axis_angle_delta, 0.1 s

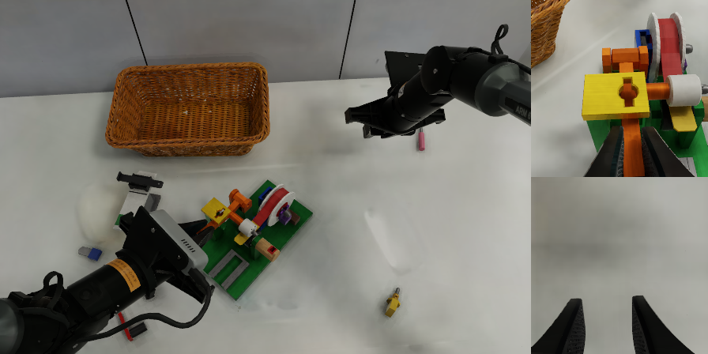R 436 -218 95, 31 16 -94, 3 -99 -16, 25. L 256 86 120, 62 -63 -46, -72 -70 -1, 10. Camera -1 15 684, 52 -4 -85, -9 -100 0

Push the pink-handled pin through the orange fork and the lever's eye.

right position: 0.6 -3.2 -0.9; rotation: -0.35 0.54 -0.76 6.1; gripper: 2.5
left gripper: 0.0
